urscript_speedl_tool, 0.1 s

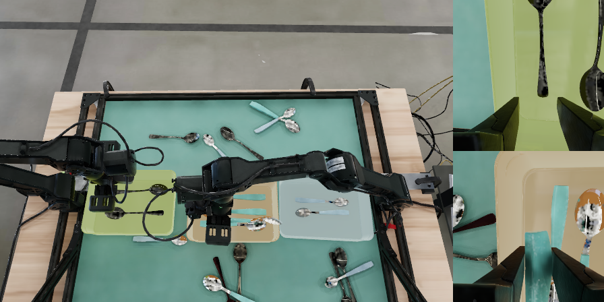R -41 914 215, -10 97 -21, 3 22 98, 20. L -335 914 326, 2 99 12, 0 12 -99, 30. Camera 1016, -2 91 42, 100 2 0

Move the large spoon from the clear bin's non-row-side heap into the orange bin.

speedl(in_tool([0.089, 0.045, 0.293, 0.00, 0.00, 0.00]), a=5) # right
rq_move(255) # right
speedl(in_tool([0.000, 0.000, 0.000, 0.00, 0.00, 0.00]), a=5) # left
rq_move(158) # left
